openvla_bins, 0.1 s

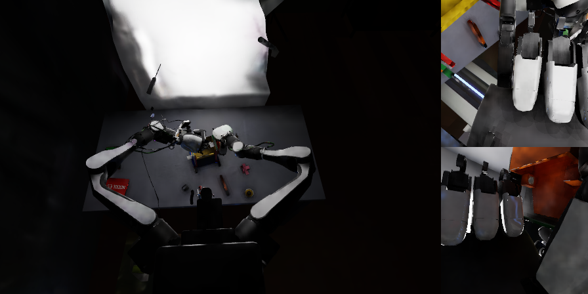R -7 0 1293, -55 54 64, 31 84 -44, 62, tips 37 118 72, 41 30 80, 24 76 9, 40 74 -4, 55 73 -17. L -100 -54 1204, 15 4 99, 85 51 -15, 89, tips 25 -130 75, 28 -14 80, 19 -71 12, 33 -72 -1, 47 -71 -13. Camera 1194, 1 -48 -88

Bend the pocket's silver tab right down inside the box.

128 128 128 128 128 128 49 128 128 128 128 128 128 128 128 128 128 128 128 128 128 128 129 128 128 130 129 131 246 128 128 128 128 128 128 128 128 128 128 128 128 128 128 128
